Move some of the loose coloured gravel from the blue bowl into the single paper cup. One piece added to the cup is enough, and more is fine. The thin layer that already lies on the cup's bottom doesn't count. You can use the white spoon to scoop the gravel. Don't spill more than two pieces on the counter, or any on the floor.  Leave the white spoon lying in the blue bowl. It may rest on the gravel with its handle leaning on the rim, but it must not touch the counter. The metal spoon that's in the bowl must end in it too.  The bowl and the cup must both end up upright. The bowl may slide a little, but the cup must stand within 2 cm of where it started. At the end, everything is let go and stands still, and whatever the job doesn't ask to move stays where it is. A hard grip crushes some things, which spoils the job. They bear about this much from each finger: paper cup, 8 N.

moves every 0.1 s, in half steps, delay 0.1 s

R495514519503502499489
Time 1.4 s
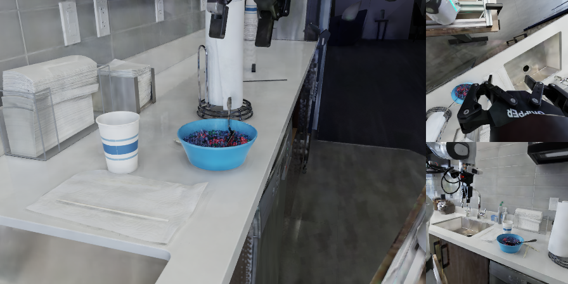C522 R509525380486597482432477430088e633446358

R490528539503502497489
R481554574507504494470
R474576606510506491478
R468592629511506487460
R464600638512506485465
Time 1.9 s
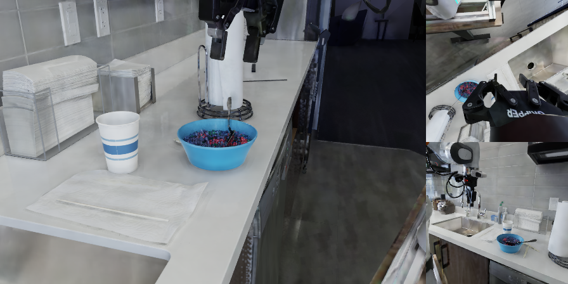C522 R507532389487598486429481432059e627443359

R461602641512504485468
R457600640509502486478
R452596638509502488489
R449596639507502488500
R449596639507502488500
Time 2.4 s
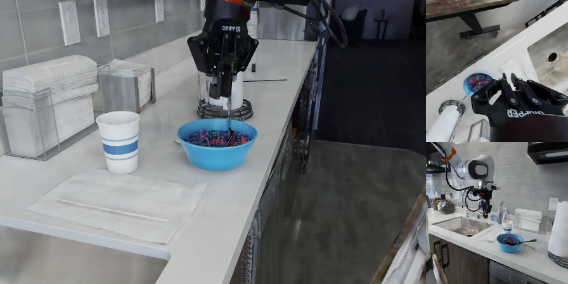C522 R502553415494600496425493435021e603436370

R448600641506502489500
R450602631505504491500
R451604621503504492500
R459590594502504494500
R466572570
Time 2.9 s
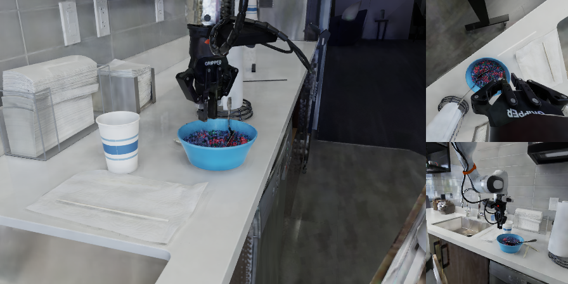C522 R497571437499600500424499435021e583437387

R473544545
R479518528
R484502520
R489494517
R493492514
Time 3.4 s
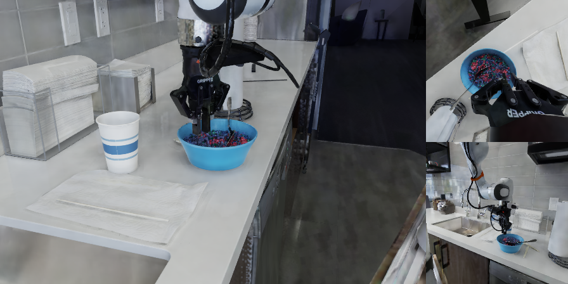C522 R494577441500600499424499435021e576440395

R493494512
R496496511
R499498508
R500500504
R501502503
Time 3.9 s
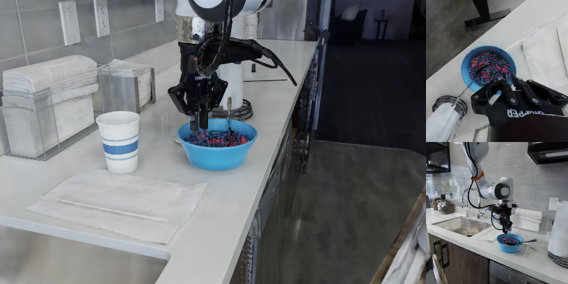C522 R493576442499600500423500436021e575440395

hold
hold
hold
hold
hold
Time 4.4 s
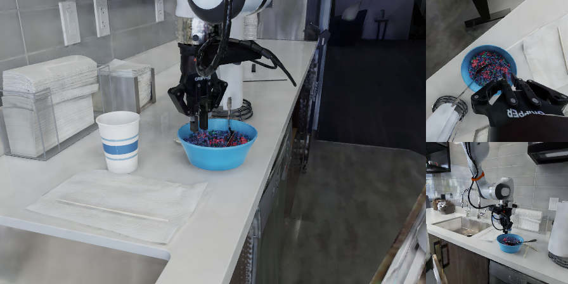C522 R493577443500600500423500436021e575440395

hold
R503520499
R503542499500502500500
R501548498
R498550499
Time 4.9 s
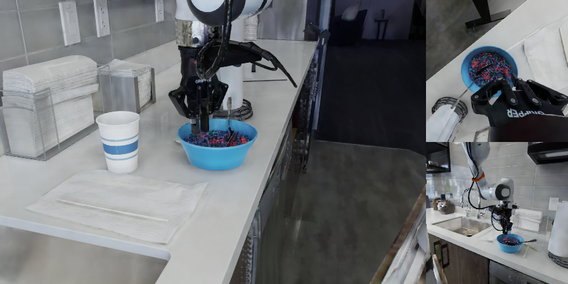C522 R494580442501600500423501437021e574441397

R496542500
R494534500
R493526502
R493522502
R494520500
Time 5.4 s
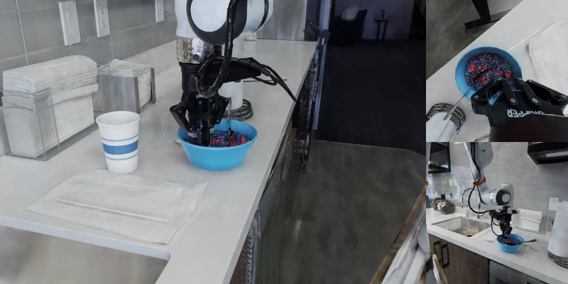C522 R494586442502600499422501437021e570443400

R494520500
R494520500
R494518500
R494516498
R497514497
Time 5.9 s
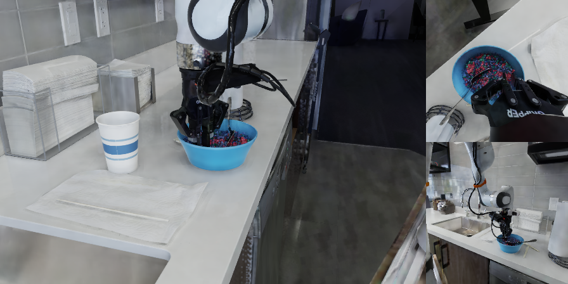C522 R494588443502600499422501437021e569444402

R500514496
R500514494
R501514492
R501514492
R501514492501500503479
R501514492501500503479
R503514492501500503483
R505516491501500503489
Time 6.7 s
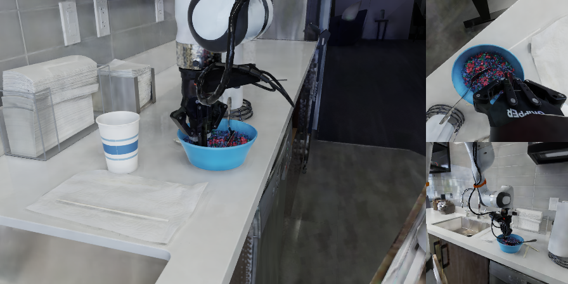C522 R494588443501600500422500437011e569444402

R505516491499500502489
R508516490500500500489
R508516490
R508514490
R508514490
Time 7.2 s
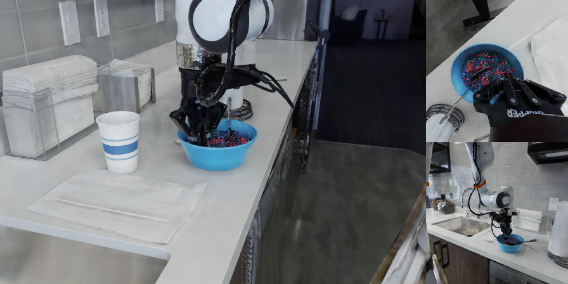C522 R493588443500600501422500437011e570443401

R508514490
R508494490
R508472490
R506432489
R504392489
R493362489
R481346487
R481368482
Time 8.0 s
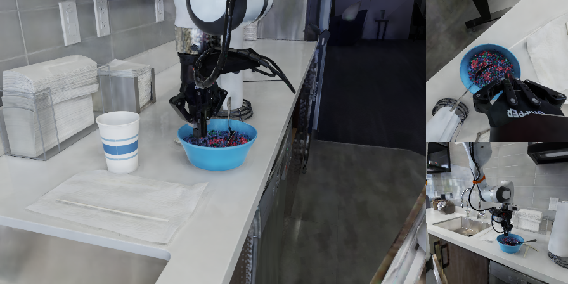C522 R493576444501600502421502438011e574441397

R484396479495496502490
R491434479495496502490
R496462482493496502490
R498478482493496502490
R498482482493494502490
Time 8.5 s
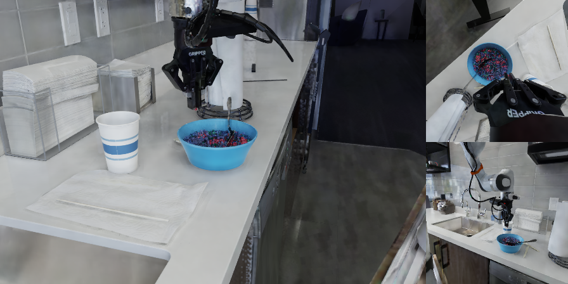C522 R491565444501600502421502439011e579438391

R497482484493494502490
R497482484495494502490
R498482489
R499484491
R500488496
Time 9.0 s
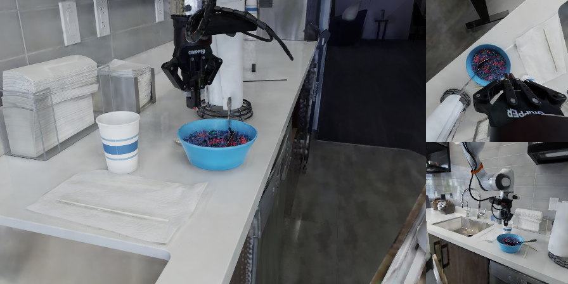C522 R490563442500600500422500437011e580438390

R501494498
hold
R502504501
R502506501
R502506501
R502506501
R502506501
R502506501
R501504503
R501504503
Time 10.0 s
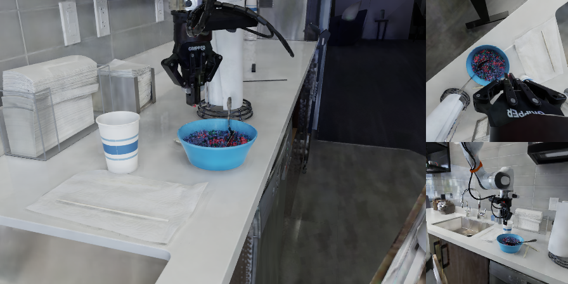C522 R491562441500600500423500437011e581438390

R499502504
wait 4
R474494501500512500490
R449488500500522500490
R405480497500544500490
R371476497501560498490
R348484497500562496490
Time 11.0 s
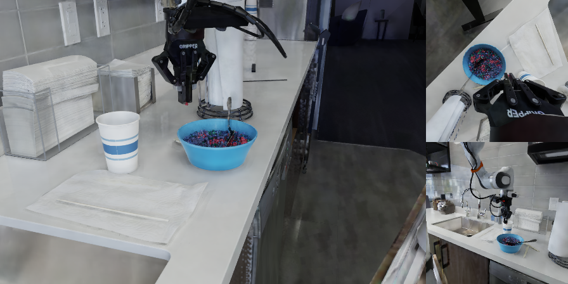C522 R482560441498600500413498451011e576439392

R332496498500558494490
R346522501500552494490
R362542505500550494490
R403562509500536494490
R436572511501522492490
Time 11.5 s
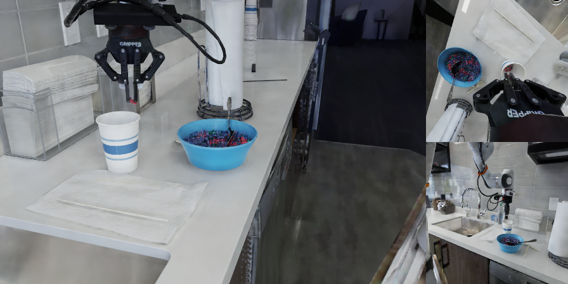C522 R458561438497600499403497478011e563446400

R467576514503512492490
R483574513506506496490
R490566511508504496490
R493558508507504498490
R493536506507504498490
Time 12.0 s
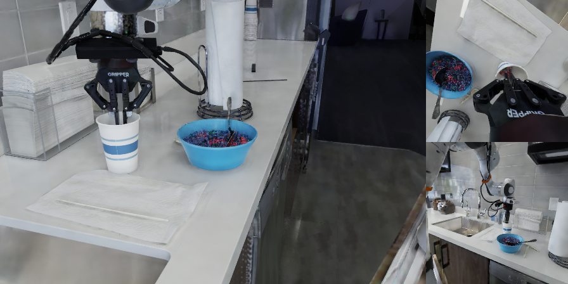C522 R454576439499600497401499484011e554453406

R493518506507502498490
R495504507509502499490
R493498506509502499490
R495496507509502499514
R495496507509502499509
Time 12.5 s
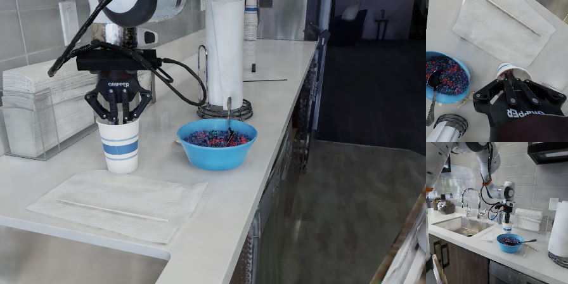C522 R454579439499600497401499484011e553455407

R496496505507502498509
R497496503
R499496504
R501496503
R503498503
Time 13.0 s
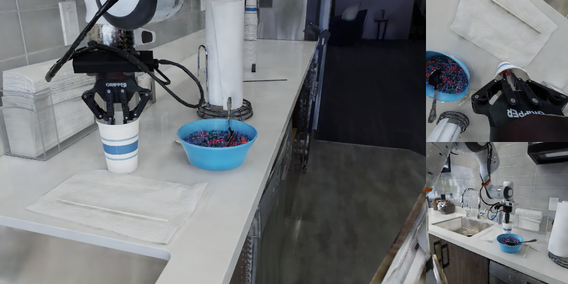C522 R453579439500600500401500485019e552455405

hold
hold
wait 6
R503472499
R503446499
R506410502
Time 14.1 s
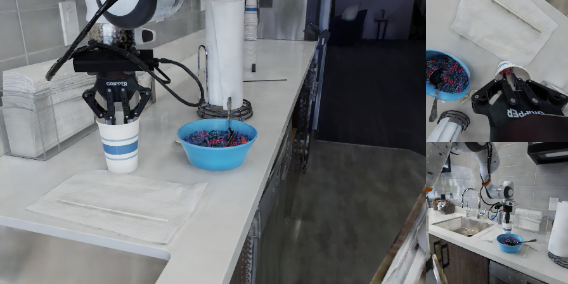C522 R453577440500600501401500485019e553454405

R509384505
R537406537502524501500
R564440568504546500500
R592488598504566500506
R610524613507574498506
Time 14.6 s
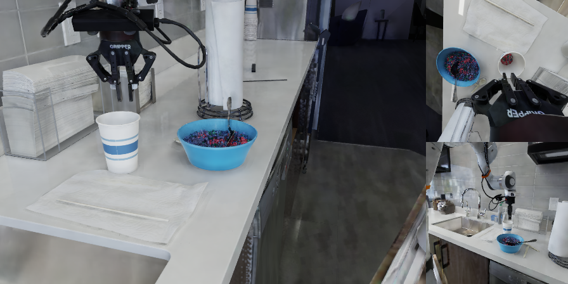C522 R459561450502600505400501502022e559449402

R615548615507574498500
R610558613509570499500
R602566610510564502500
R597574608512562502500
R586584602510552502500
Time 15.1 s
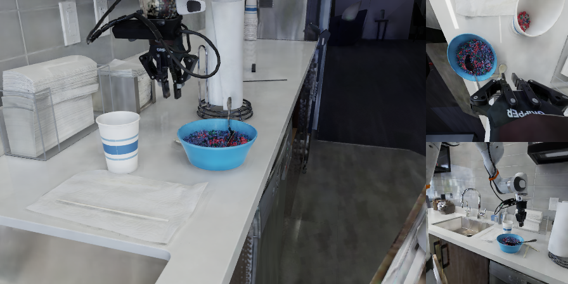C522 R479568471508599508409503542025e562448406

R579592597509542503500
R555586576506526502500
R539576557503514503500
R516552531503506503500
R501530515
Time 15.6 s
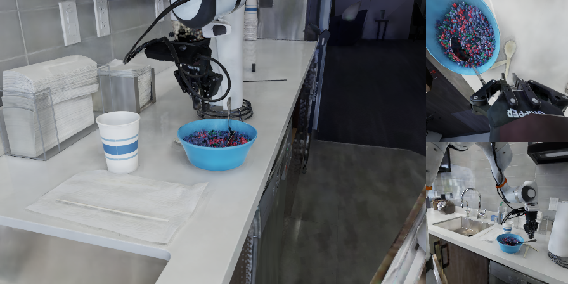C522 R494582487511599510421502561025e561452412

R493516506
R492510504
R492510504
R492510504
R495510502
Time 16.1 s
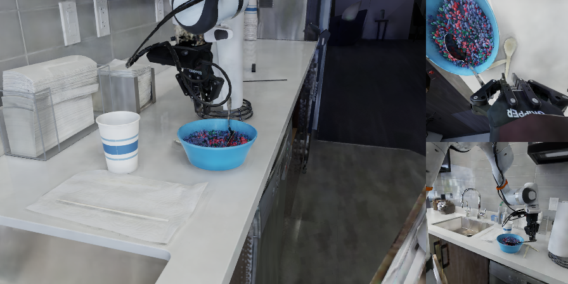C522 R493582488510599511421501561025e560453413

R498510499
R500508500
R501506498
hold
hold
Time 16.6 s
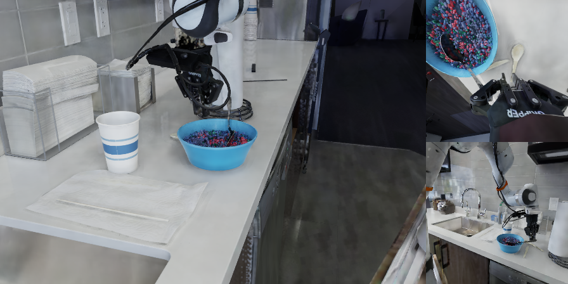C522 R493584488509599511421500562025e560453413

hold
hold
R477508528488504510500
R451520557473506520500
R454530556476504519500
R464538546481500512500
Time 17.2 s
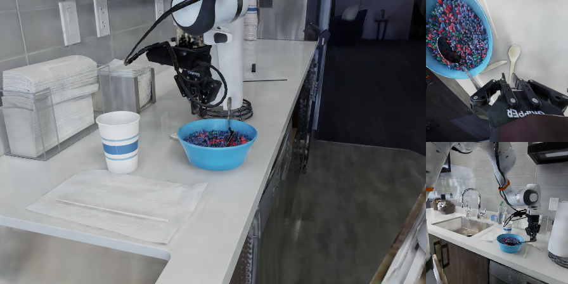C522 R490585492503600505423498564025e559455416

R475550523487498506500
R476554502490496503500
R476548495492496504500
R479544499494496504500
R482534502494496504500
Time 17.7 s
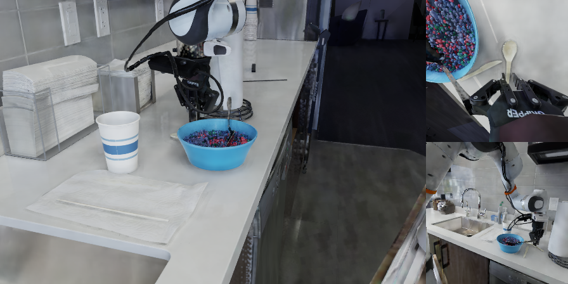C522 R489594494502600502424500565025e557461423

R483526505497496503500
R486516503497496503500
R487510501497496503500
R489504500497496503500
R490502498497496503500
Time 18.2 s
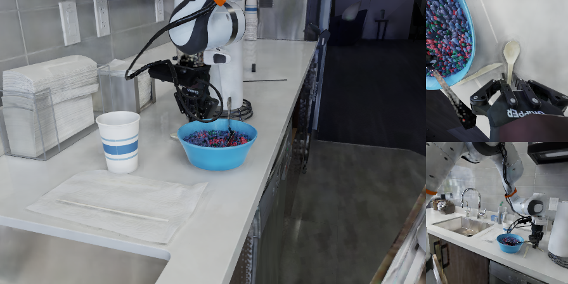C522 R489597494502600501424500565025e556463424

R490502498497496503500
R490502498497496503500
R490502498497496503500
R490502498497496503500
R492502499497498503475
R493502502497498501475
R495502502500498500479
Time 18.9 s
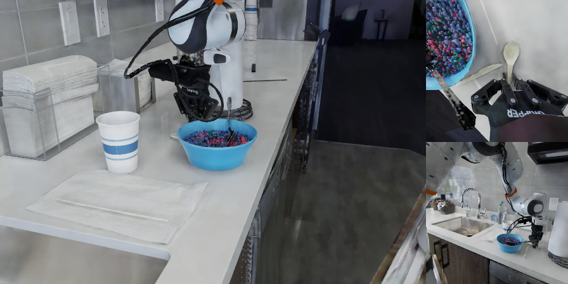C522 R488597493500600500423500564011e556463424

R497502503500500500489
R499502502500500500490
R501502503501500498490
R504502501
R504502501
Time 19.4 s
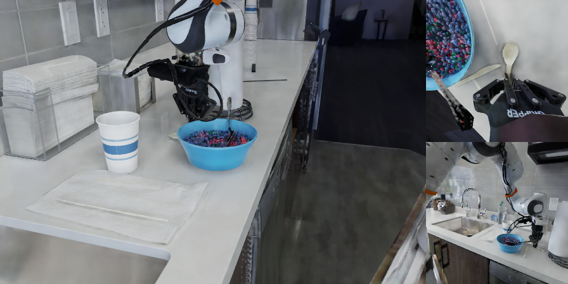C522 R487597494500600500423500563010e555464424

R504502500
R504502500
R504474500
R504446500
R503400499
R503358497
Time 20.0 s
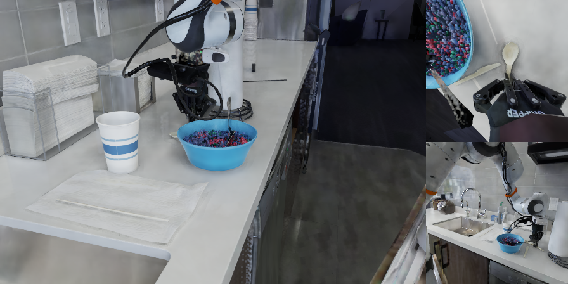C522 R487595495500600500423500563010e556462422

R505352491
R509366488
R512410485
R513450483
R512478485
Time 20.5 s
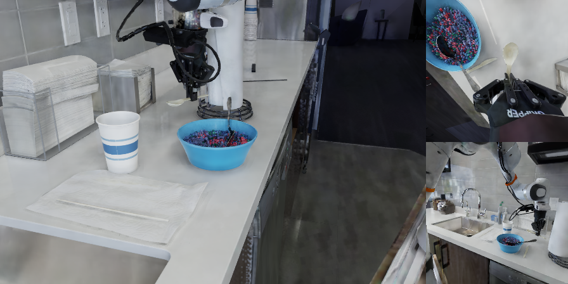C522 R486575496500600501423499563010e560456418

R512490485
R513490488
R513490488
R510490489
R509488488
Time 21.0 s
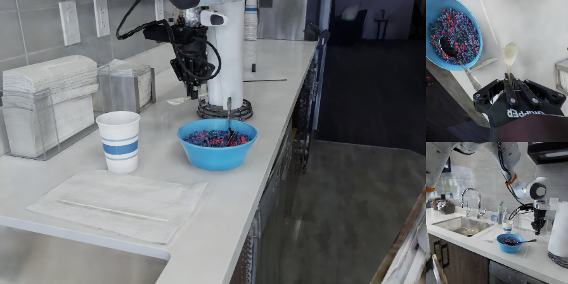C522 R487575495501600501423500563010e561455417

R508488490
R505490493
R503494497
R501498498
hold
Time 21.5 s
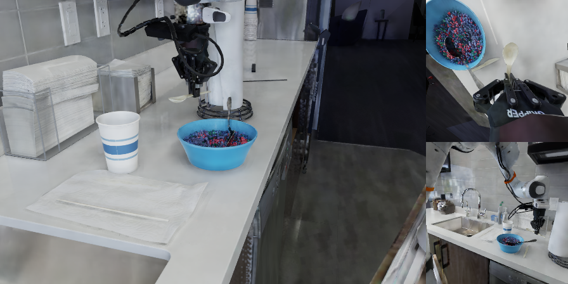C522 R488573494501600500423500563010e562454416

R497504501
R497504501
R497502503
R497502503
R497502503
R497502503
R497502503
R497502503
R506496483505492498490
R514490462510484495490
R533484427519470490490
R550478399529458485490
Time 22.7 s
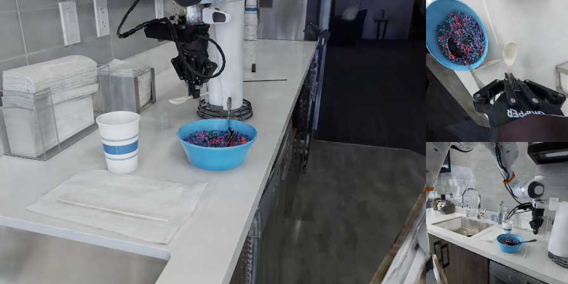C522 R488574490502600502419501559010e563451413

R565486377531454484490
R574498363531458486490
R569520383527468491490
R560538411521478495490
R545540448515488501490
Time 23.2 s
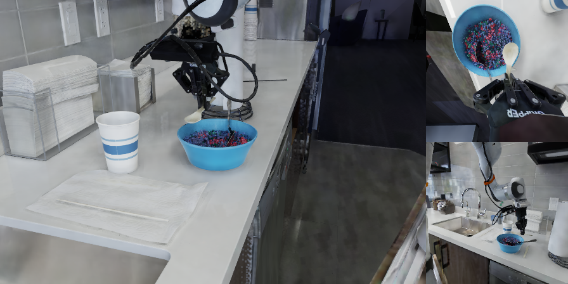C522 R496576470510598518407502537010e569444402

R530538477509496503490
R518530492508498503490
R510524497506500502490
R502516501506500502490
R497510501505500504490
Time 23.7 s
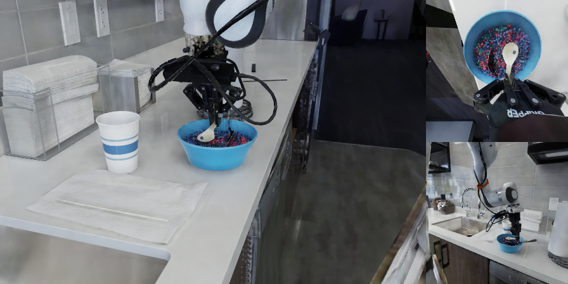C522 R502582465510597521406502533010e570443401

R495506502505500504490
R495506502506500502490
R495506502506500502490
R495504502506502502490
R497506503
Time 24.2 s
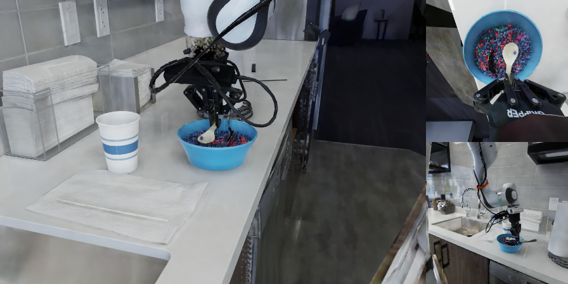C522 R502583465509597522406501533010e570443401

R497504501
hold
hold
hold
hold
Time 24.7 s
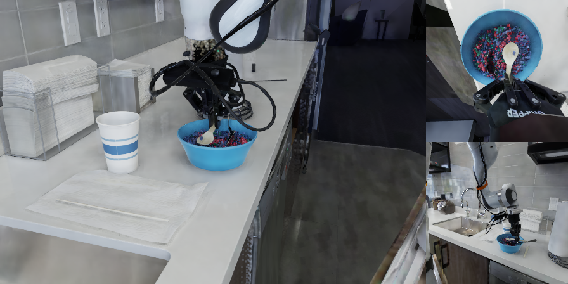C522 R501583465509597523406500534010e570443401

hold
R500498500500498500514
R500498500500498500514
R500498500500500500514
hold
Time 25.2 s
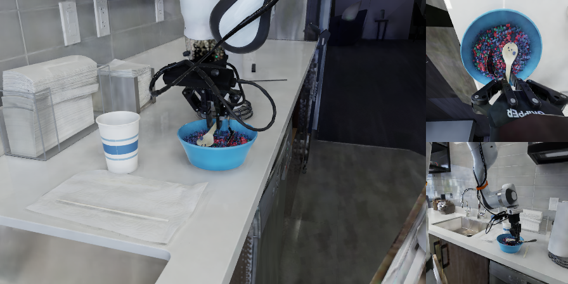C522 R501583465508597523406500534022e570443401

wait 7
R500472500
R500444500
R507402498500500500511
R515368493498500499511
R519372488496498499517
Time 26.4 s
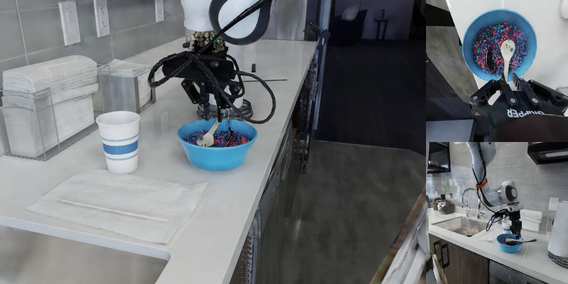C522 R501575466508597524406499535035e574441398

R523388483496496499509
R518430481496496499507
R515468478494496498500
R512494479492498497500
R509506480492498497500
